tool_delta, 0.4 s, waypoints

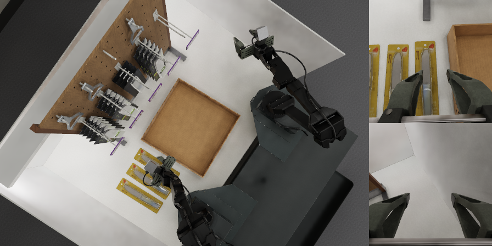R 249 1164 421, -41 56 72, 89 9 44, 68. L -133 1341 -122, -46 82 33, 55 -3 84, 43. Camera 1436, 0 100 5, 100 0 0

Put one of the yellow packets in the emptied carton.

R500500500500500500501 L454483512503483499499
